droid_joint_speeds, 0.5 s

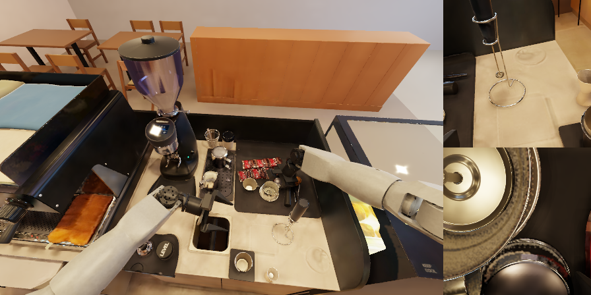R joints -54 -38 84 62 0 -7 59, 631 -226 23, -3 22 -98, 98 20 1, 66. L joints 9 43 -36 -101 21 -8 67, 394 45 199, -21 -94 -27, -96 25 -12, 87. Torso joints -41. Base. Camera 157 62 822, 67 0 -75, 0 -100 0

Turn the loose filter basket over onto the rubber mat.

[0.01, -0.02, -0.02, 0.02, -0.03, -0.06, -0.01, 0.48, 0.15, -0.21, 0.09, 0.38, 0.32, -0.34, 0.41, 0.02, 0.000, 0.000, 0.000, 0.000]
